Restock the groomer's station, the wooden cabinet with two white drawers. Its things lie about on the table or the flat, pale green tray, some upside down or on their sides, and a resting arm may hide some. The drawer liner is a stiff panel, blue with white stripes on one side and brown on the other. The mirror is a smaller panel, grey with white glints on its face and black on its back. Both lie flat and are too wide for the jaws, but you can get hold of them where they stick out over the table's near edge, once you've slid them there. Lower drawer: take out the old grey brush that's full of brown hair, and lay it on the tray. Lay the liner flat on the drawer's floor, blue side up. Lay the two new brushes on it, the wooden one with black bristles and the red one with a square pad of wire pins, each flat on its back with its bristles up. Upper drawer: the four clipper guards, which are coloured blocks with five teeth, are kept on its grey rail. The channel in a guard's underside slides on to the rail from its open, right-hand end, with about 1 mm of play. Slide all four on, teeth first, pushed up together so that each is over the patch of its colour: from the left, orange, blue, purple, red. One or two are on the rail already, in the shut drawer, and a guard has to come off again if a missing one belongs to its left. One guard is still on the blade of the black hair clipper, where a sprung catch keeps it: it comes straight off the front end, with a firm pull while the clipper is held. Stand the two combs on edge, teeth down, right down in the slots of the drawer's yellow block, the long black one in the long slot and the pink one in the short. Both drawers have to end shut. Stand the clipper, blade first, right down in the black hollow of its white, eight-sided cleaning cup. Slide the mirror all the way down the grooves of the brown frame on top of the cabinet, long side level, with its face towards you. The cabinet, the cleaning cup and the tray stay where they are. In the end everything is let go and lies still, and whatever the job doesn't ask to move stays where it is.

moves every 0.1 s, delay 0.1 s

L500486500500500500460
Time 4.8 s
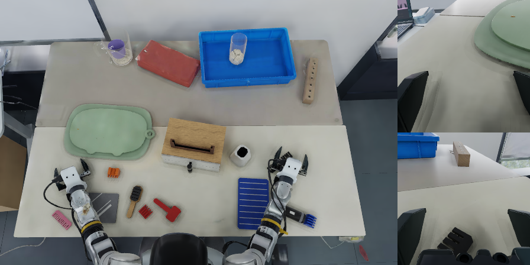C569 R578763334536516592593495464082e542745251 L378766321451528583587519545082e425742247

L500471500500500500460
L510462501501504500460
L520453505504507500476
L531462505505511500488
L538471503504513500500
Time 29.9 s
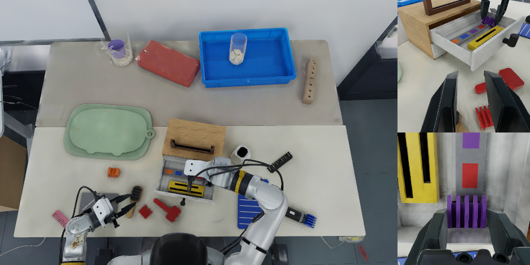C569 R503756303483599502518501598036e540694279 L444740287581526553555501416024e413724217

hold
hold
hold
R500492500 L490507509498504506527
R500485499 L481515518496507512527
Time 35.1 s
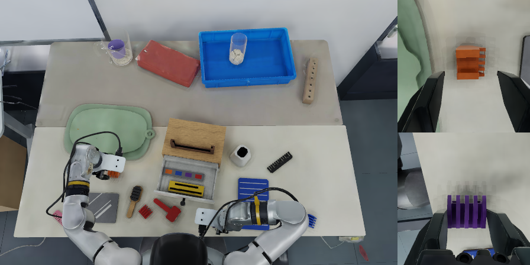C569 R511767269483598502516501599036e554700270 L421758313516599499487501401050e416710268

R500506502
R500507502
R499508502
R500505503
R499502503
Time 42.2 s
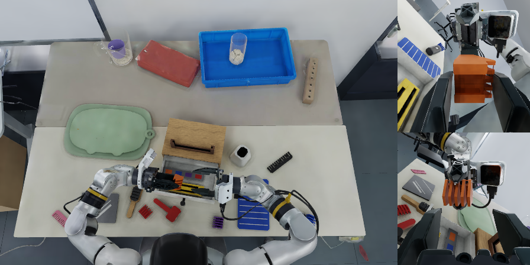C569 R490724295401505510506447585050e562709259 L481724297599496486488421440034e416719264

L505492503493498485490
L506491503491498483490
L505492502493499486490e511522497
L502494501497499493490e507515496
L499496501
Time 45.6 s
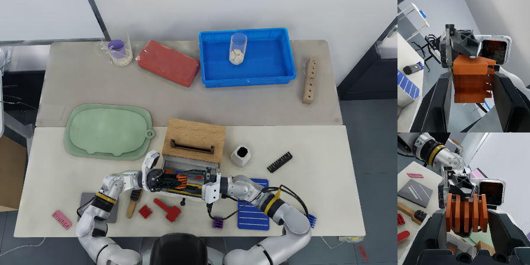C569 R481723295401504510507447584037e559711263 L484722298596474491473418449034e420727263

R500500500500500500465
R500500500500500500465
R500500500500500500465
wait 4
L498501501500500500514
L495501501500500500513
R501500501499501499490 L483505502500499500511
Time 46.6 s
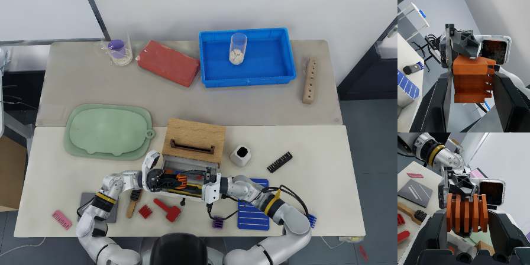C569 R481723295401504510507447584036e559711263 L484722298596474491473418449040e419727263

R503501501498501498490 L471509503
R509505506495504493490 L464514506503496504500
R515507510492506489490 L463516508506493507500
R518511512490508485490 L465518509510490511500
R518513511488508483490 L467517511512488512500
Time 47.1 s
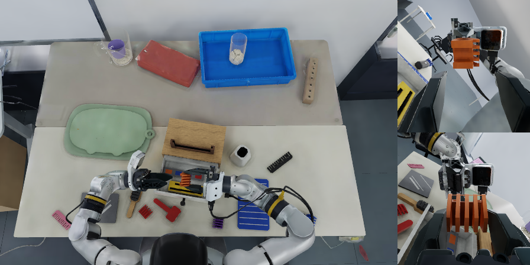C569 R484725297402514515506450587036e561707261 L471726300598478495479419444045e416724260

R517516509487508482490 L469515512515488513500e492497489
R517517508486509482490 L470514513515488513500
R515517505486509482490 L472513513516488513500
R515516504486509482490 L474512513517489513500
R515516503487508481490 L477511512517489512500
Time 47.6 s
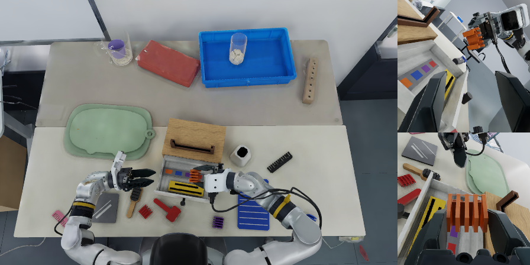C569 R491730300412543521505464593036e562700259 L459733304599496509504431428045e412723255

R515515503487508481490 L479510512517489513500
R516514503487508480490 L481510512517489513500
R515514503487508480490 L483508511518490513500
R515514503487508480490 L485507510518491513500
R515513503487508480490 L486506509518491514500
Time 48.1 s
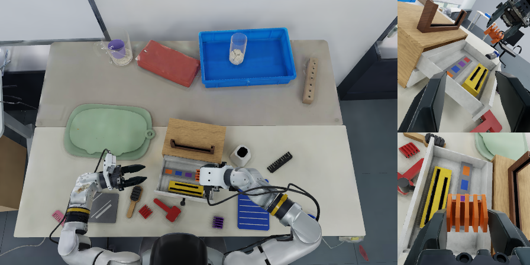C569 R496735301430569519505478597036e559695261 L452737308597508525525452416045e411723251

R514512505488509480490 L487505508517490515500
R513512505488509480490 L488505507516490515500
R513513505489509479490 L490503507516491515500
R513513506489509479490 L490502506516491515500
R511513506490509479490 L490501505516491516500
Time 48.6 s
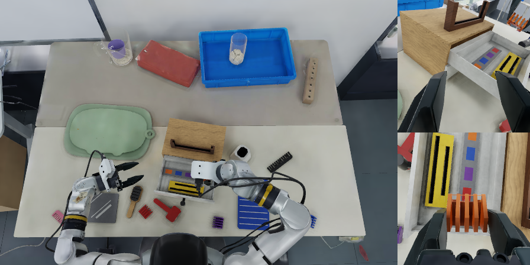C569 R499740302456589512509492599036e552691270 L447740310589519541544479413045e409723246

R510512507491509480490 L491500505515491516500
R508508506495507486490 L494499504511494512500
R508506507498505492490e491504508 L496498503506498507500
R506506506499504496490 L497499501502499503500
R502506506500503496490 L496500501
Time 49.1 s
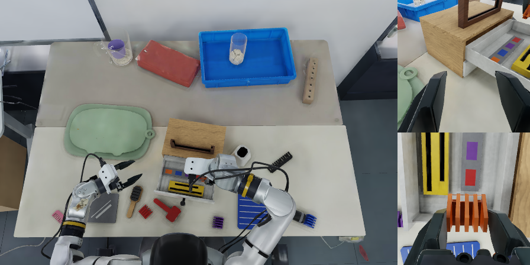C569 R502745302477597503515501599036e544690276 L446740311582525552554499416045e408721242

R501504506501502496490 L496500500
R502505506500502497490 L497500500
R503504506501502498490 L497500500
R503502505
R502500505
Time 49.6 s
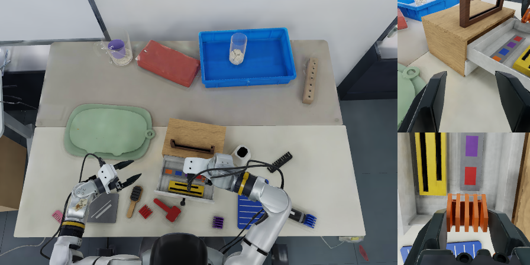C569 R502747303481598501516502599036e542692278 L445740311581526552554500416045e408721242

R501499504
R501499504
R501499504
R501499504
R501499503
hold
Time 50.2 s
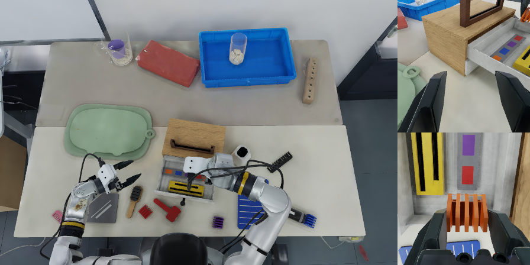C569 R502747303481598503517501599036e542692278 L445740311581526552554500416045e408721242

hold
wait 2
R500505500499500500490
R501510500
R501514500
R501514500
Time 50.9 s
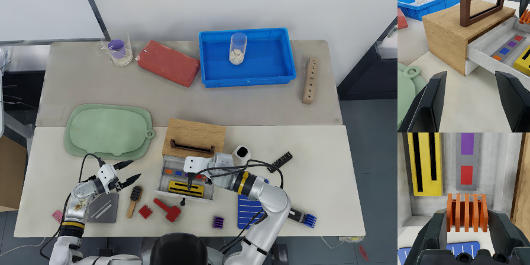C569 R502749304481598502517501598036e542693278 L445740311581526552554500416045e408721242

R500512500
R500507500
R500506500
R500508500
R500510499
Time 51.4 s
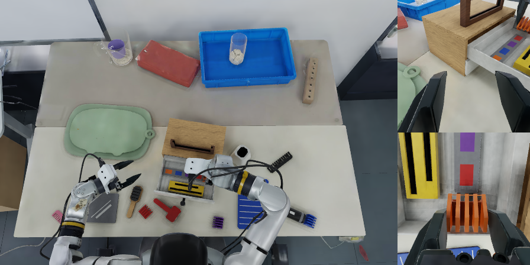C569 R503753304481598502517501598036e542695279 L445740311581526552554500416045e408721242

R500509500
R500506500
R500504500
R500502499
hold
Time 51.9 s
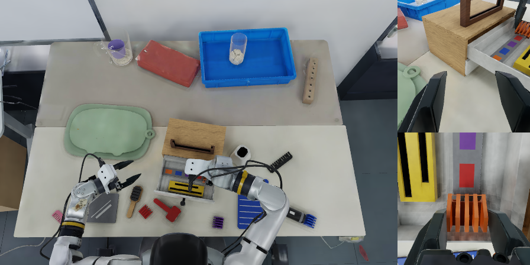C569 R503755304481598502517501598036e542697279 L445740311581526552554500416045e408721242

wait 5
R500500499499500500514
hold
hold
R500500500500500500493
R500500500500500500491
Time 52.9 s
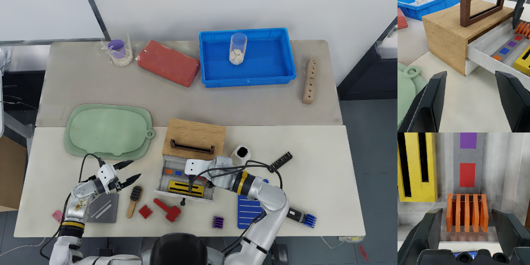C569 R503756304482598502517501598047e542697279 L445740311581526552554500416045e408721242

R499500501500500500494
hold
hold
hold
hold
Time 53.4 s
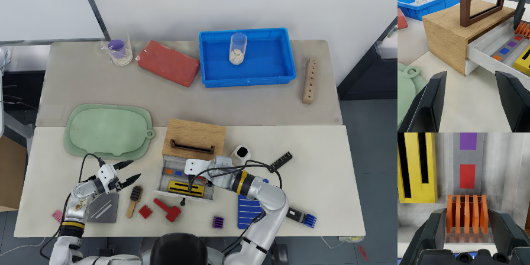C569 R502756304481598502517501598040e542697279 L445740311581526552554500416045e408721242

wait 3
R500499500500500500460
R500499500500500500460
R498499500501500500465
R496499501501500500465
R496499500501500500465
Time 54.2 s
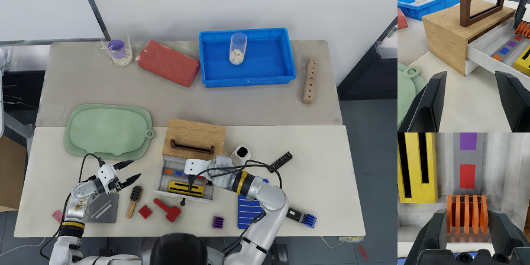C569 R502756304482598502517502598036e542697279 L445740311581526552554500416045e408721242

R496499499
R498499499
R498499499
R498500498
R498500499
R498500499
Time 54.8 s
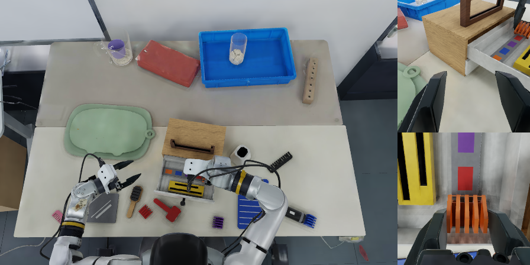C569 R502756304482598503517500598036e541697280 L445740311581526552554500416045e408721242

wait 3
R499500499
R498500498
R496500499
R495500500
R493500501
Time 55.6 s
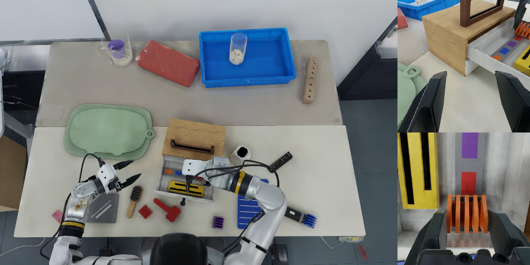C569 R501755304482598503517500599036e540697280 L445740311581526552554500416045e408721242

R491499501
R494499501
R497499500
hold
hold
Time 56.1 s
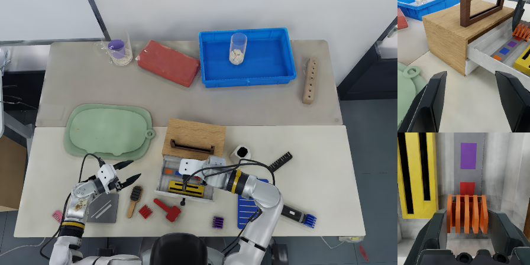C569 R498756304482598504517500599036e539697281 L445740311581526552554500416045e408721242

hold
R496499500
R494500501
R494500501
R494500501
R493500501
R492500501
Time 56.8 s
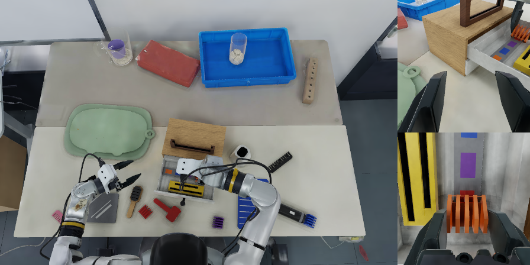C569 R496756305482598504517500599036e537698282 L445740311581526552554500416045e408721242

R494500501
R494500501
R493500501
R492500501
R494500501
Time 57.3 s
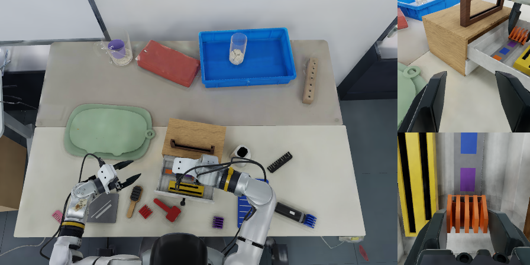C569 R493756305482598504517500599036e534698283 L445740311581526552554500416045e408721242

R494500501
R493500501
R492500501
R494500501
R497500500
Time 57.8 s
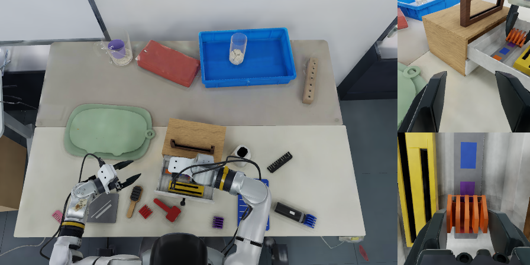C569 R490756306482598504517500599036e531698283 L445740311581526552554500416045e408721242

hold
hold
hold
R500498499499501500514
R500496499499501500507
R500486499499500500505
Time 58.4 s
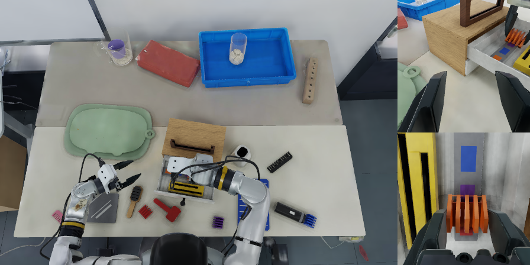C569 R489755306482598503518500598040e531698283 L445740311581526552554500416045e408721242

R501476500
R508470498501502500500
R515471495500503501500
R526478489500505502500
R533485486500505503500
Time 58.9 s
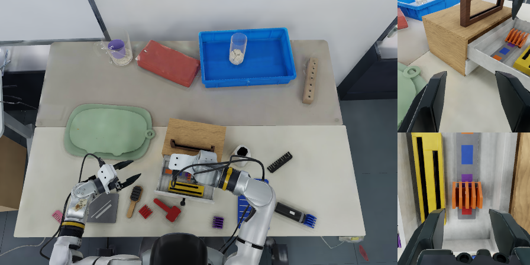C569 R492745305480598504520500598043e534692281 L445740311581526552554500416045e408721242

R533491484500505503500
R533495483499504503500
R534497483499504502500
R533498483499503502500
R532502482498502501500
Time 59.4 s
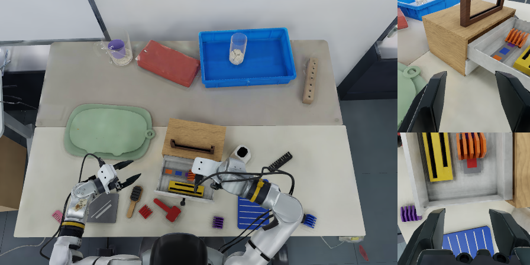C569 R508740298476597506529502596043e549690272 L445740311581526552554500416045e408721242

R535505482497502500500
R536507483497501498500
R536511483497500495500
R538514483496500493500
R537516484495500492500
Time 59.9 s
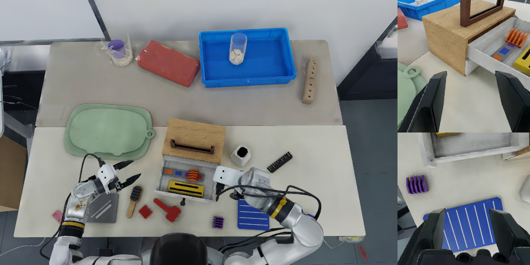C569 R523741291477597503533505594043e559689259 L445740311581526552554500416045e408721242

R537517486495500490500
R539519486495500487500
R539519487495500486500
R540519487495500485500
R541519488495501485500
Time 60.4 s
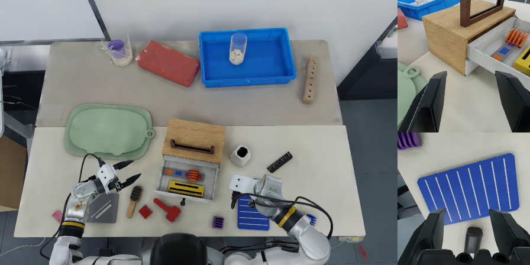C569 R538747285491600497534506594043e562690252 L445740311581526552554500416045e408721242

R540518489495501485500
R540517489496501485500
R542517490496502484500
R540516490496502485500
R528512493497501490500
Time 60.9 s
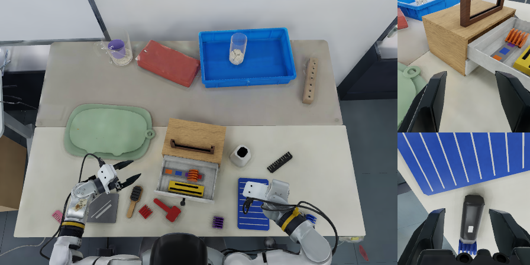C569 R554754281512599491537504593043e564692249 L445740311581526552554500416045e408721242

R524510494498501491500
R523509494498501492500
R523509493498502492500
R519508494498501493500
R517507494499501494500
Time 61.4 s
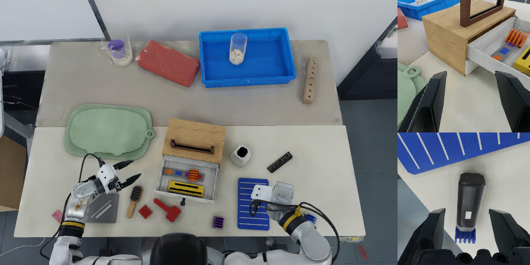C569 R563757279522597488538503593043e564693249 L445740311581526552554500416045e408721242

R515506495499501494500
R513505495499501495500
R513505495498501495500
R513506495498500495500
R512506495498500495500
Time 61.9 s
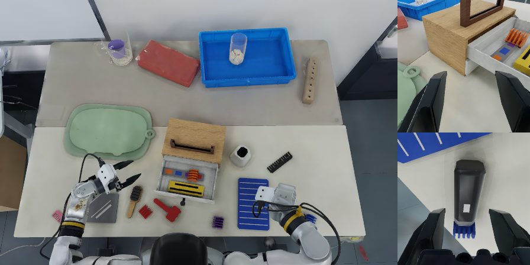C569 R567759278527596488539501592043e564693249 L445740311581526552554500416045e408721242

R509504496498500497500
R507503496
R505502496
R505502496
R505502496
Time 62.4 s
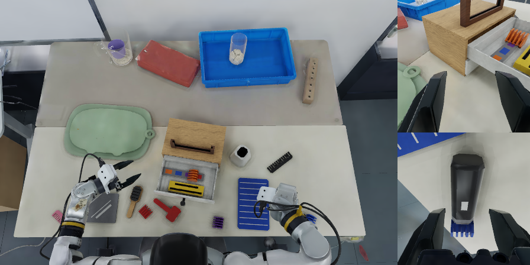C569 R568760278529595488539500592043e564694249 L445740311581526552554500416045e408721242

R505502496
R503502496
R502501498
hold
hold
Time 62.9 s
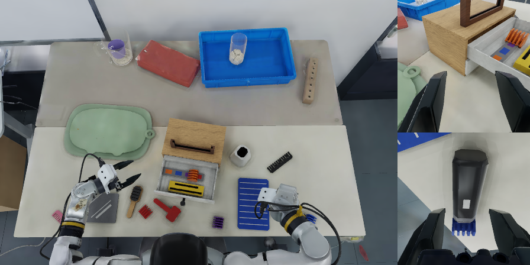C569 R569760278530594486539501592043e564694249 L445740311581526552554500416045e408721242

hold
R502508499500500500508
R503514499501500500508
R502517499500500500505
R499511500
R499509500
R500509499
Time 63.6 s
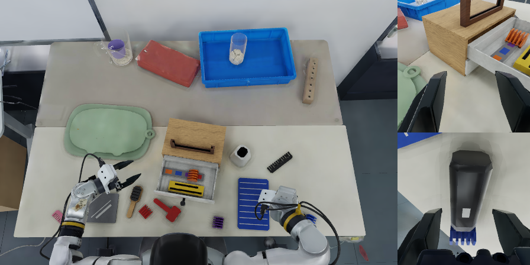C569 R571765277532594487538500592050e564695251 L445740311581526552554500416045e408721242

R500510499
R500510500
R500509500
R499509499
R499507499
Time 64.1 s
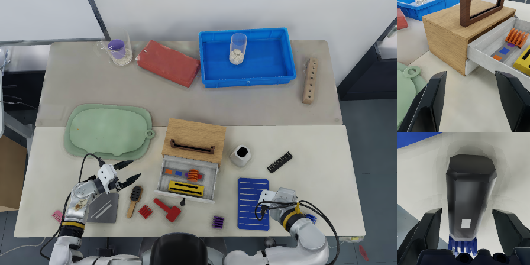C569 R572769277532594487538500592050e564697252 L445740311581526552554500416045e408721242

R498504499
R498502500
R498501499
R498501499
R498501499
hold
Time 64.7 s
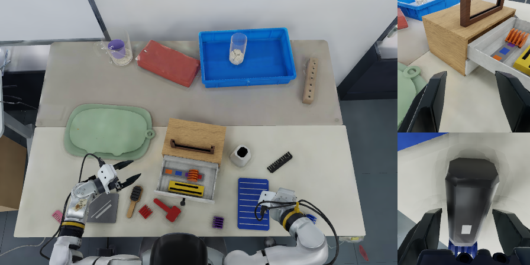C569 R572770277531594487539500592050e564697252 L445740311581526552554500416045e408721242

hold
hold
hold
R500500501500500500460 L507496497507500504506
R500500501501500500460 L515492494513499507506
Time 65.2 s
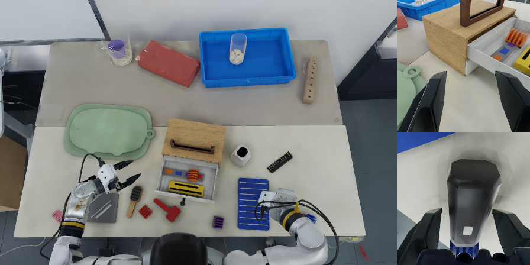C569 R572770277531594486539501592050e564697252 L445740311581526552554500416045e408721242

R500498500500500500464 L520485493519499510500
R500495500500500500467 L521481495521499510500
R499485503500501501467 L519480497521498510500
R498475504501502502467 L518480497520498509500
R491474516501504506490 L516482498519497509500
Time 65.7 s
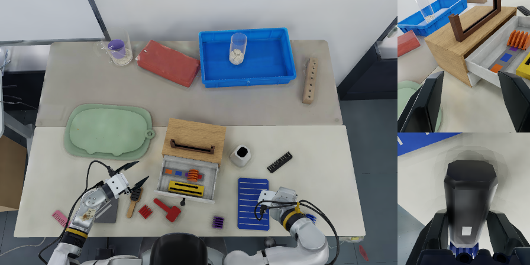C569 R571767277529595486540501592034e564696252 L452735309575523562555529422051e407719237

R484478525501506510490 L515483498519497509500
R485485524502505509490 L511488499514498506500
R482486523503507511490 L510489499513498506500
R477485525503508513490 L510490499513498506500
R476485527503508513490 L510491498512498506500
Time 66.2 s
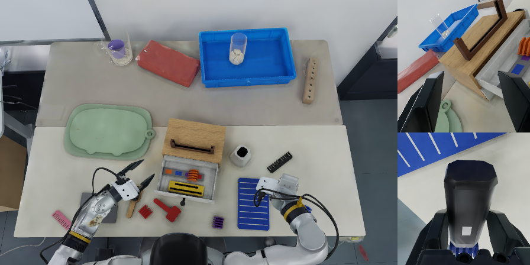C569 R564760285516598486546505589034e563694254 L457729308570516569553552434051e407719236

R473483525504508513490 L508493499512497506500
R470480523504509514490 L508494498512496506500
R470480521504508514490 L508495498512497505500
R469479518505508514490 L508496497511497505500
R467477517506507515490 L508497498511496505500
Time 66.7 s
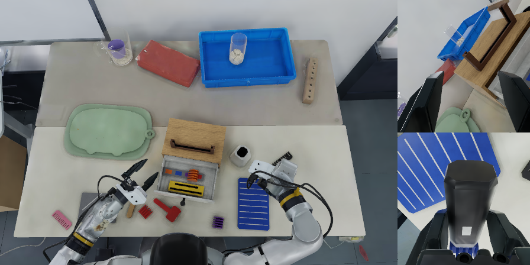C569 R552754295496599488554512583034e560694260 L461725307566509575550569448051e407719235

R466476516506506514490 L509497497511496506500
R465474515506506515490 L508499497511496506500
R464473513506506515490 L508498497512496506500
R464473512507505515490 L508498497512495505500
R463472511507504515490 L508498497512495506500
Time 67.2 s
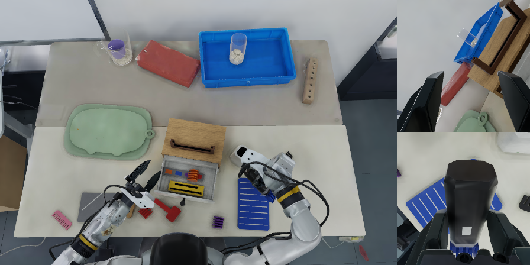C569 R539745300475597496559518579034e559692261 L463724306560501580546581464051e408722235

R461471509508503516490 L508499496512494506500
R463471508507503515490 L507499497511495506500
R463471508508503516490 L507500496512494506500
R463470510508503517490 L507500496512493507500
R467473508507502515490 L507500496510494505500
